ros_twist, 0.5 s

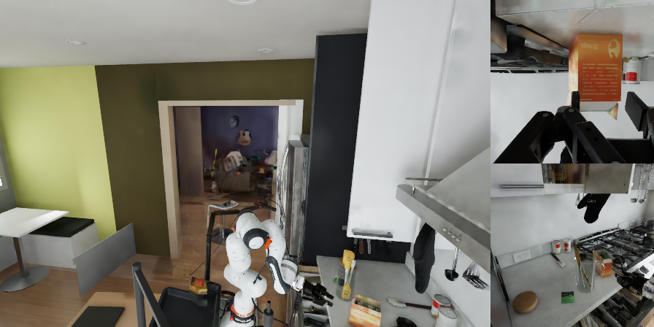R 474 6 91, 89 -37 -28, 39 92 0, 51. Camera 20 -1106 1117, -2 97 -22, 100 2 0

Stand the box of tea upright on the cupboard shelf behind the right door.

twist: {linear: {x: 0.006, y: 0.005, z: 0.002}, angular: {x: 0.01, y: -0.04, z: 0.03}}
gripper: {position: 0.051}
